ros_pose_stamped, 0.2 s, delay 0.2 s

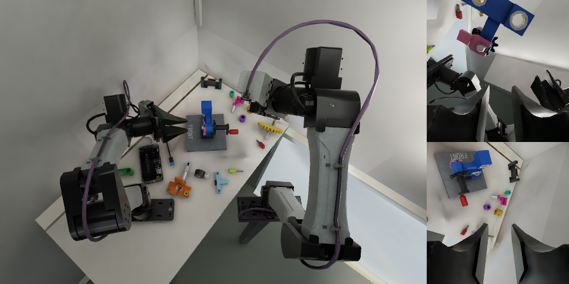R 198 -134 323, 55 62 -56, 81 -24 53, 30. L 213 70 180, 35 -90 -24, 46 -6 89, 29. Camera -192 -8 837, 47 -2 -88, -2 -100 1
right_pose: {position: {x: 0.1982, y: -0.1343, z: 0.3227}, orientation: {x: -0.633, y: -0.617, z: -0.466, w: 0.034}}
right_gripper: {position: 0.0295}
left_pose: {position: {x: 0.2133, y: 0.0698, z: 0.1804}, orientation: {x: 0.728, y: 0.301, z: -0.014, w: 0.616}}
left_gripper: {position: 0.0287}

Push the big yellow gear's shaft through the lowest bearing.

right_pose: {position: {x: 0.1979, y: -0.1355, z: 0.3232}, orientation: {x: -0.634, y: -0.617, z: -0.465, w: 0.030}}
right_gripper: {position: 0.0302}
left_pose: {position: {x: 0.2154, y: 0.0701, z: 0.1781}, orientation: {x: 0.731, y: 0.303, z: -0.007, w: 0.612}}
left_gripper: {position: 0.0285}
